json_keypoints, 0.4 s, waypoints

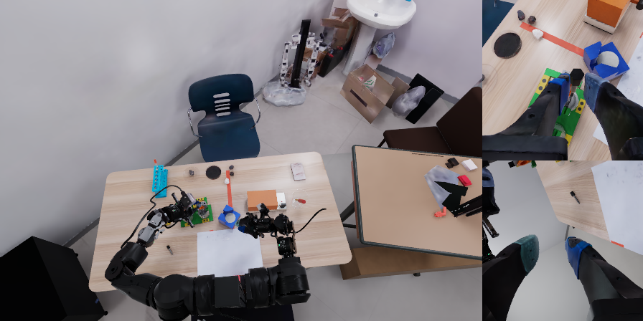R 252 -30 190, 19 88 -43, -37 -35 -86, 24. L 358 126 218, 44 -67 -60, -87 -48 -10, 12. Camera -42 -37 1251, 50 -3 -87, -11 -99 -2
{"right": {"points": [229.3, -136.2, 241.7, 260.3, -22.9, 208.7, 244.3, -38.0, 170.9]}, "left": {"points": [305.6, 207.0, 289.3, 344.3, 118.7, 216.1, 372.0, 133.9, 219.3]}}

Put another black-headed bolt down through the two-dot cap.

{"right": {"points": [229.3, -136.4, 241.6, 260.4, -23.0, 208.8, 244.3, -38.3, 170.6]}, "left": {"points": [319.1, 202.8, 281.7, 368.7, 112.2, 219.9, 385.3, 123.4, 220.1]}}
